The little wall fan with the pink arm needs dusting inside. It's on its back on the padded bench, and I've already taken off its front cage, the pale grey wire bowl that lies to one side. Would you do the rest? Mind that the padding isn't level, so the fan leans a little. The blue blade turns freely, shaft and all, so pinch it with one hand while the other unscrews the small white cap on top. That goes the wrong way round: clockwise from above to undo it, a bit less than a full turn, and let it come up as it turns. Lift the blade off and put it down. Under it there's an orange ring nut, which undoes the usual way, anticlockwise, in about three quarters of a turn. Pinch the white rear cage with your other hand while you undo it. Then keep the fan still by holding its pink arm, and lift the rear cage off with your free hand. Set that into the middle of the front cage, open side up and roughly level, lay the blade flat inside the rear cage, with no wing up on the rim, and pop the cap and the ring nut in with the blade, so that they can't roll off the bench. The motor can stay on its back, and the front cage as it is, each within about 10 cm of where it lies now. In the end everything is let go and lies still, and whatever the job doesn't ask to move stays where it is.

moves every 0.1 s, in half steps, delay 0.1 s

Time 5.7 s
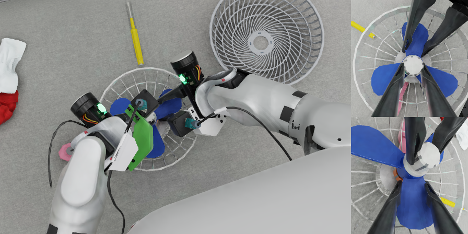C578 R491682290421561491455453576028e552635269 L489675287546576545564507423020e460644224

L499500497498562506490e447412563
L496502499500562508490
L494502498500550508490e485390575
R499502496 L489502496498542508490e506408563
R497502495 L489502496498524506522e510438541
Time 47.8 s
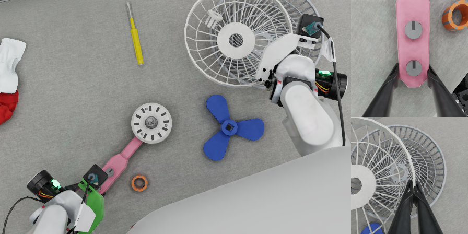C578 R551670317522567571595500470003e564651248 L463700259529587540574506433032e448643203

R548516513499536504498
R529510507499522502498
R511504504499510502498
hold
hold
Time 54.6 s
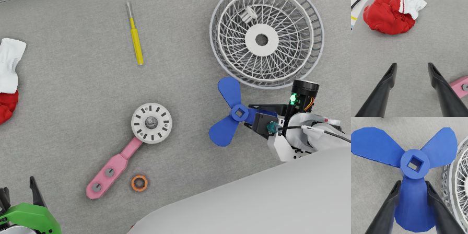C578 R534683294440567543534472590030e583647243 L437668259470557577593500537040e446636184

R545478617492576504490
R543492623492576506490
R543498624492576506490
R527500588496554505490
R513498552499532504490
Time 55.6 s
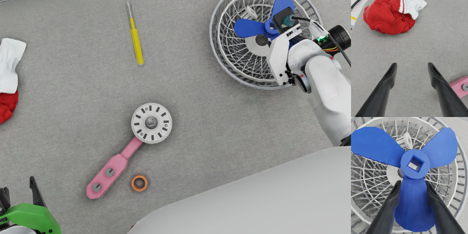C578 R547682325479571568586480547030e571646256 L437668259470557577593500537040e446636184

hold
R499510502
R497522503
R494536505501498498490
R492548506
R494544505
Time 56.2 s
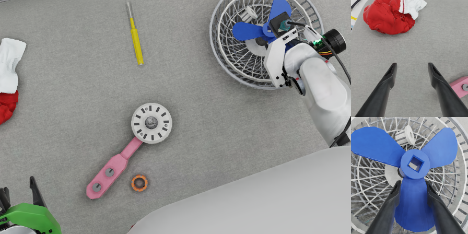C578 R546688326480570568585479547030e568646257 L437668259470557577593500537040e446636184

R495536503
R497522503
R495512503
R497504501500498500514
R498500499500498500508
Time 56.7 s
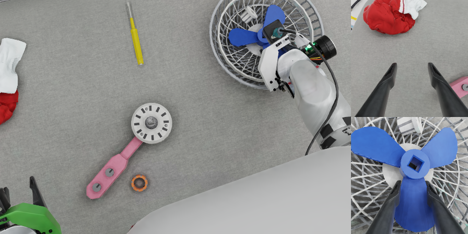C578 R546695327480571568585479548030e563644261 L437668259470557577593500537040e446636184

R500498500500498500507
hold
hold
hold
R502490501
R502478501
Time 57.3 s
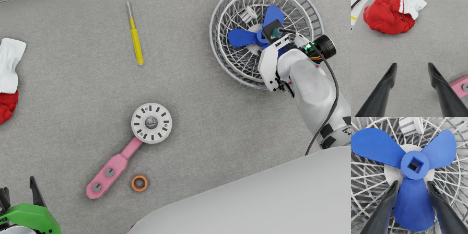C578 R545694327479571567585479549037e563644260 L437668259470557577593500537040e446636184

R501454496
R500436494
R482438469500494500500
R464446449498486499500
R444476426498480499500
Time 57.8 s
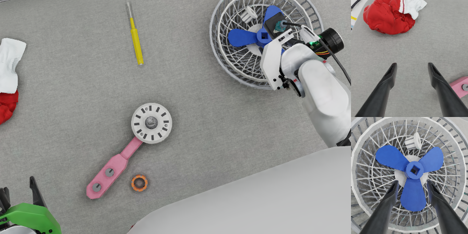C578 R542681322477571566583479552037e570647254 L437668259470557577593500537040e446636184

R431500413498478499500
R420518402496476499500
R416522398498474499500
R416526398496474501500
R415526398496474501500
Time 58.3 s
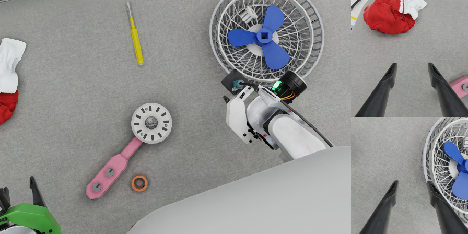C578 R523682299464573558569479569037e570652242 L437668259470557577593500537040e446636184

R417526403496474501500
R422524408496474501500
R420526406496476499500
R416530400497474501500
R422528407497476501500
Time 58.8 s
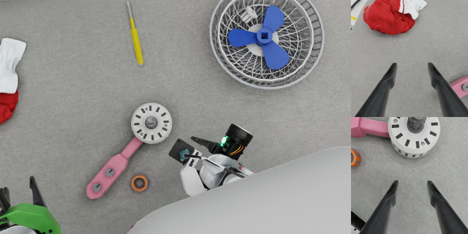C578 R502690273452575546551481584037e562655234 L437668259470557577593500537040e446636184

R429526417496478499500
R450516440496484499500
R466508462499490502500
R482504484
R493500496e498500512
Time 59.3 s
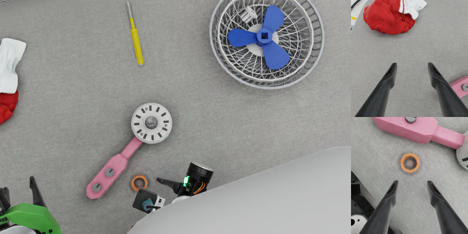C578 R489695257446576537538483591037e554655230 L437668259470557577593500537040e446636184

Re502500513
R501500504
hold
R496508505
R491514508
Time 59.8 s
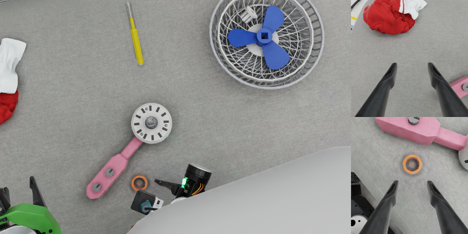C578 R488695257446576537538483591037e553655231 L437668259470557577593500537040e446636184

R481524515501500503500
R473532519
R476530518
R478524516501502503500e464486529
R486514510e478490524
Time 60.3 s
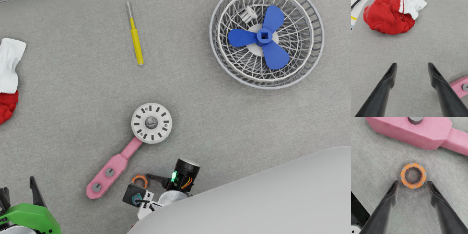C578 R483703260445575537538483591037e546653234 L437668259470557577593500537040e446636184

R491504508
R494500505502500501462
R497500503500500500462
R499500502500500500471
R499498502500500500471
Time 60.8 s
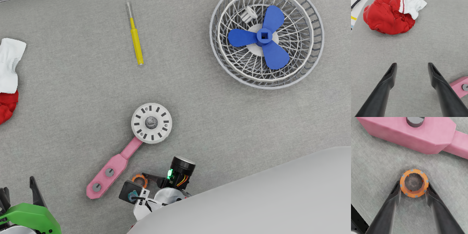C578 R482704261445574537538483591030e543651237 L437668259470557577593500537040e446636184

R499498502500500500471
hold
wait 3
R501488498
R501476496
R513448500499512502490
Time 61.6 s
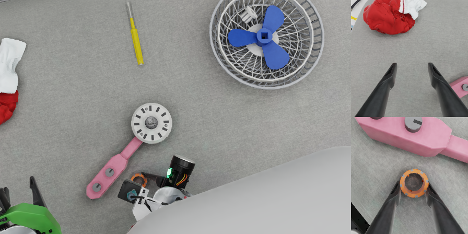C578 R482702261444574537538483591030e544652237 L437668259470557577593500537040e446636184

R522424505497524503490
R542426528494534505490
R557434553494542506490e547504519
R575452576494550506490e545502524
R583462591496550507490
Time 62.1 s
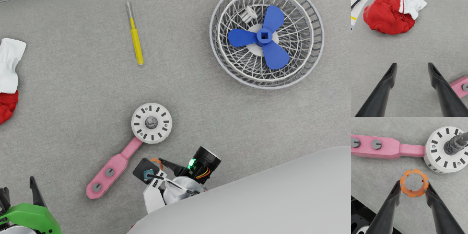C578 R492685269455575549563488577030e555654238 L437668259470557577593500537040e446636184

R589478597494552506490
R589486597492554506490
R589492599492554506490e502498507
R585494602494554506490e491498510
R582502593492552506490
